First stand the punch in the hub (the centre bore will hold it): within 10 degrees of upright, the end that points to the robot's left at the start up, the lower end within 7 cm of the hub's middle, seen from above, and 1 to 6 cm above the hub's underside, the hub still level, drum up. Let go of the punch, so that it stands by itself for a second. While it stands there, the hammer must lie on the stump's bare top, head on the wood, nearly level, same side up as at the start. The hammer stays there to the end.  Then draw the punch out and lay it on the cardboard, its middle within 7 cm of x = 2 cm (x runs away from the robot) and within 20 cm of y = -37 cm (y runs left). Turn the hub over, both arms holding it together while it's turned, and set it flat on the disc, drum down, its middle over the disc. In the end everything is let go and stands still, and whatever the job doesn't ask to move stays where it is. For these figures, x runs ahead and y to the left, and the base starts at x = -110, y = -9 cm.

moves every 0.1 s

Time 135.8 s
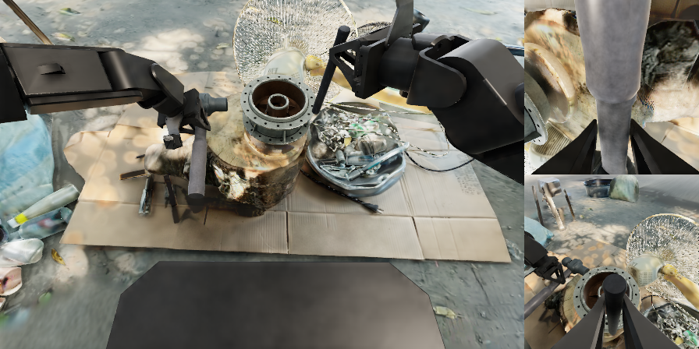C561 R529555340447533578583503556016e623554273 L464614350540591510409541497032e402524299

B518506492
B519506492
B519506492
B519507493
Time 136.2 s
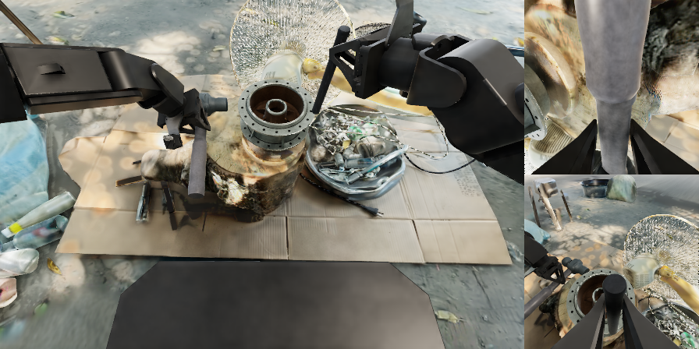C561 R529555340447533578583503556016e623554273 L464614350540591510409541497032e402524299

B519507493
B514505495
B509504497
B505503498
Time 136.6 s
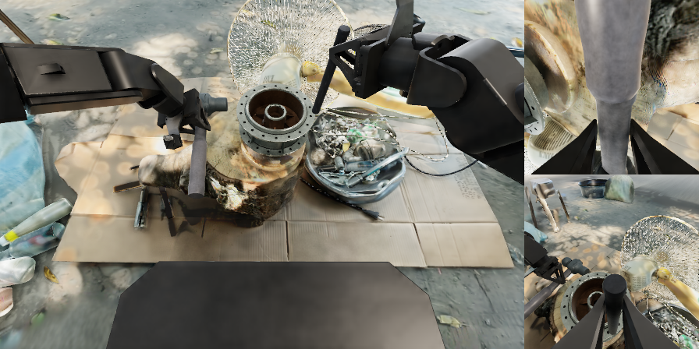C561 R529555340447533578583503556016e623554273 L464614350540591510409541497032e402524299

hold
hold
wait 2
R496500502 L505503503
R491500504 L510505506
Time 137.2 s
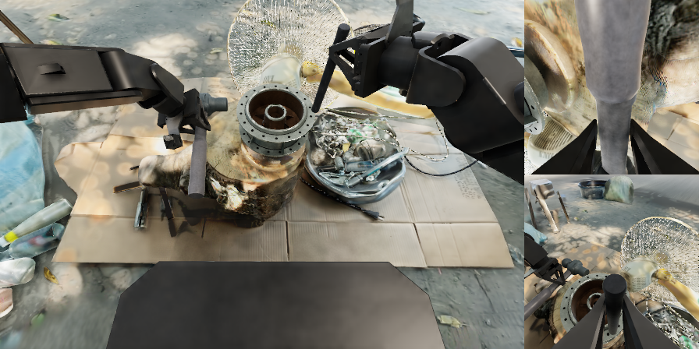C561 R529554341447532578583502556016e622554275 L465614350540591510409541497032e403525300

R481501509499500499490 L521511512
R475505512 L530517516501500499490
R481506510 L523517510
R481507511497500499490 L518521503
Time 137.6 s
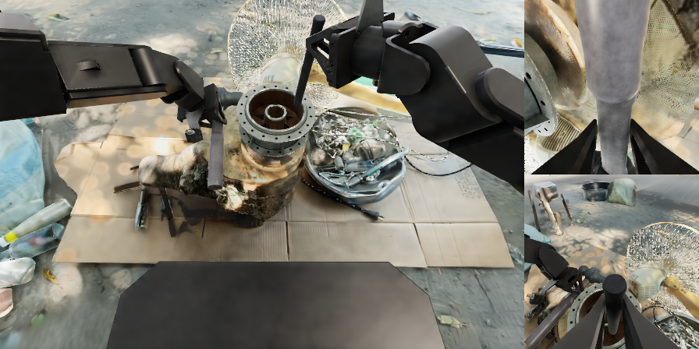C561 R520553344446533578582503556016e614556282 L474616356541590512409542499032e411527305

R480507514497501499490 L513522502
R480504512 L510521504
R483507508 L512518500
R488510509498501498490 L510516497
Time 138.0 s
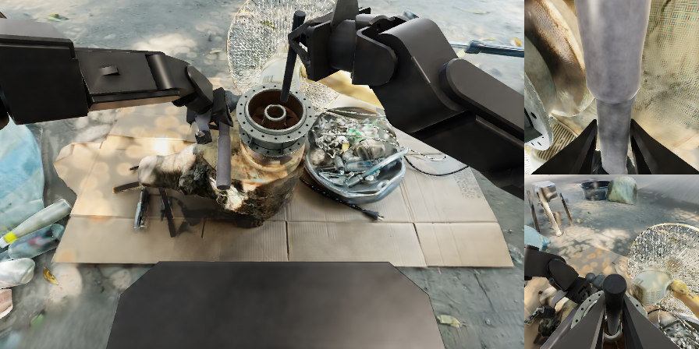C561 R513553347446533577583503556016e608557287 L478620358541591512409541498032e416530307

R487509510497501498490 L509517495
R490507506 L507515495
R496510504e494507500 L505514495
R499513503e497509497 L504513496
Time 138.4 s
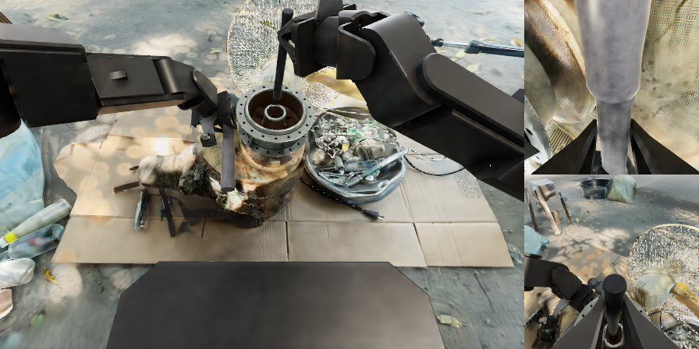C561 R509553350447534578583503556016e604557290 L480622358541591512409541498032e418532307

R499516503 L504513496
R499517502 L505514495
R500513502 L505512495
R500514501 L504512494
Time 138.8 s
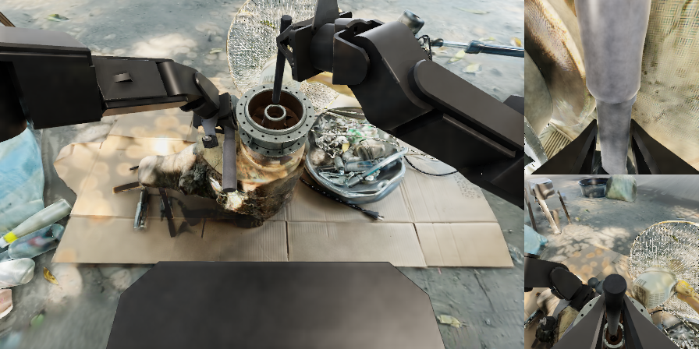C561 R509556350447534578583503555016e603559290 L480623358541591512409541498032e419533308

R500515500 L504511495
R500514499 L503511495
R500513499 L503510495
R500510499 L503510494499500500514
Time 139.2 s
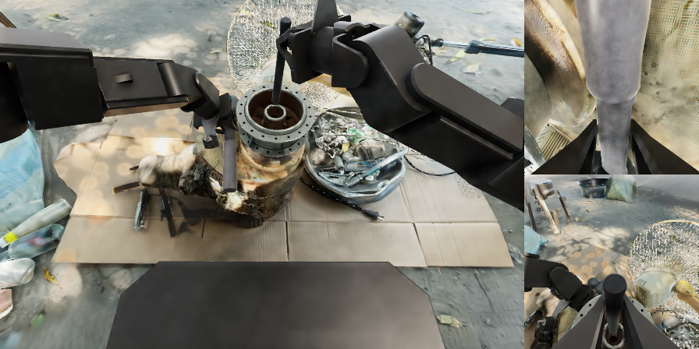C561 R509557350447534578583503555016e603560289 L480624358541591513409541498032e419533308

R500510500 L503510494499500500514
R500510500 L503508495499500500512
R500510500 L499512492
R500507500 L498512491497501502500
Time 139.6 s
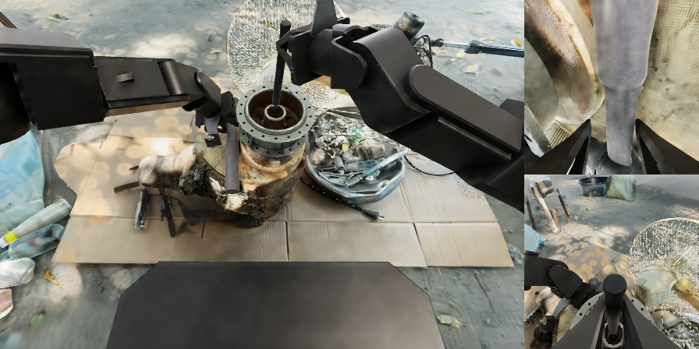C561 R509558350447535578583503555016e603560289 L482623359542590514410543498044e419534308

R500504499 L498511492
R500502500 L498509494
L498508495
L497507495
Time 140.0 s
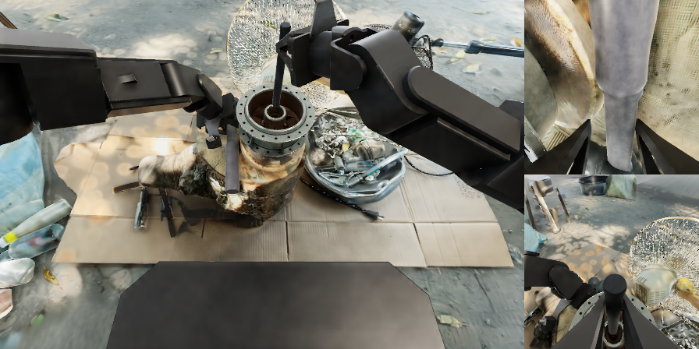C561 R509559350447535577583503555016e603560289 L482624359541590513409542498044e420534308

L497506496
L497504498
L498502499
L498500501
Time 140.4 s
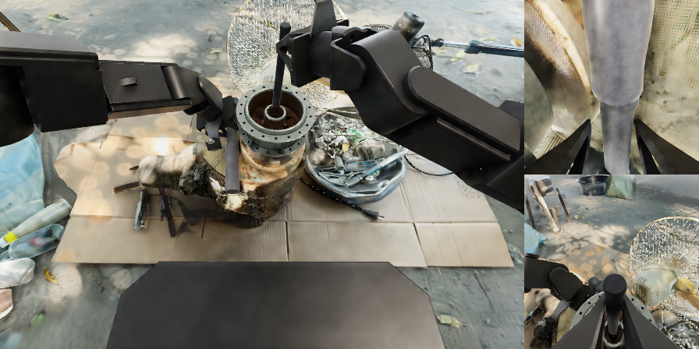C561 R509559350447535577583503555016e603560289 L482625358541590512409542498044e419534308

L498500501
L498500501
L498500501
L498500501
L497497500
L496493500
L492483499
L489475498501500499500
L490470501502500494500
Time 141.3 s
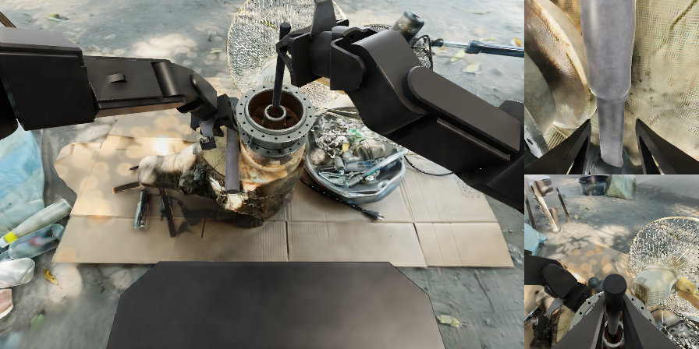C561 R509559350447535577583503555016e603560289 L479621356542590511409542498044e416532306

L494472501501501489500
L497479500500502485500
L498482501500502482500
L497488500499501481500
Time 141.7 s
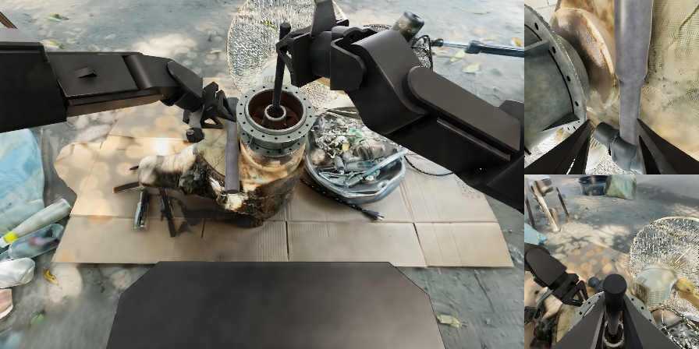C561 R509559350447535577583503555016e603560289 L480612355562578507421562502044e408531302

L492495499498501482500
L490494501499500482500
L491492504499499482500
L492493502499500481483
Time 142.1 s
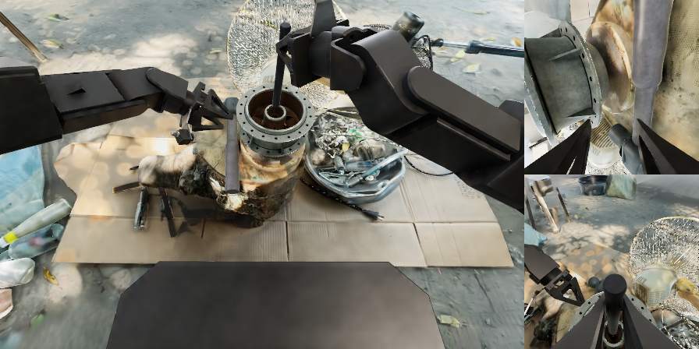C561 R509559350447535577583503555016e603560289 L479609353581558501442581504040e404538298

L494496502499500482483
L495500501498500482493
L500502500499500482500
L504504500499500483500
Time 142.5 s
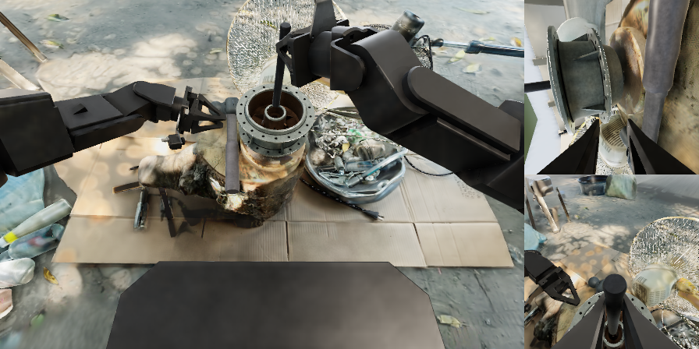C561 R509559350447535577583503555016e603560289 L478608351594535498465594503027e405547295

L508504498499502483500
L506503501499500488500
L504503502499499489500
L503499499500501486500
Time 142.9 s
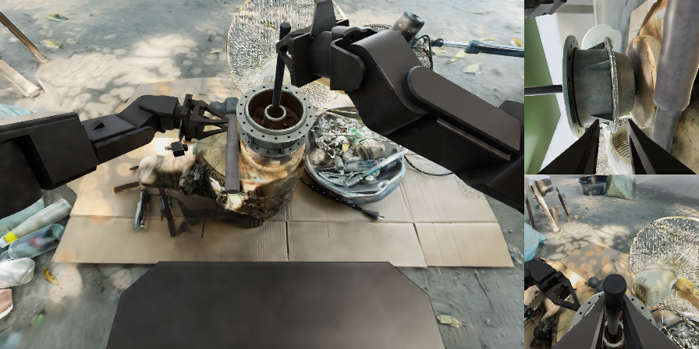C561 R509559350447535577583503555016e603560289 L480608349599515494485599502027e409556294

L504503501499500490500
L505505501499499493500
L503499502500499493500
L501499503500499496500
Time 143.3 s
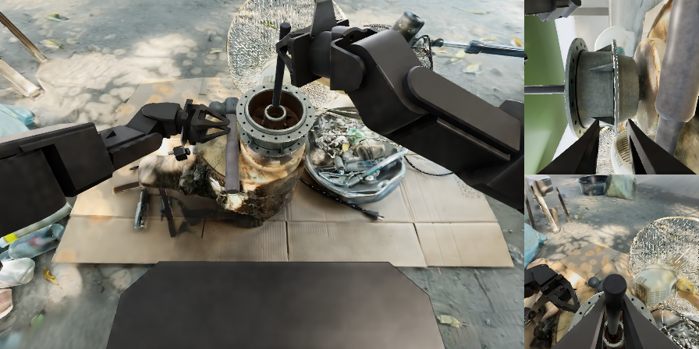C561 R509559350447535577583503555016e603560289 L481609349600506493494600501027e413561294

L502500502
L502499502
L502498502
L502498502
